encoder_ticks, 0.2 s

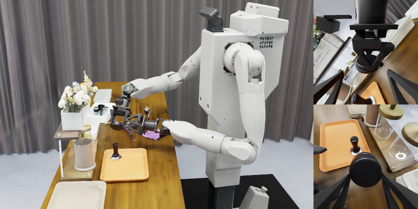R joints -29 -43 42 102 -26 -38 33, 606 -74 134, 39 67 -63, 89 -45 7, 64. L joints 0 18 -38 -107 -37 17 -10, 548 -40 141, 93 -38 3, -21 -59 -78, 90. Torso joints -65. Base. Camera 781 1733 902, -20 -92 -34, -98 21 0
1720,1560,2530,3206,1754,1614,2418,64,2044,2256,1611,828,1628,2241,1937,90,-65,0,0,2048

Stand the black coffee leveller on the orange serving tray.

1715,1558,2526,3209,1753,1615,2418,51,2044,2256,1611,828,1628,2241,1937,90,-65,0,0,2048
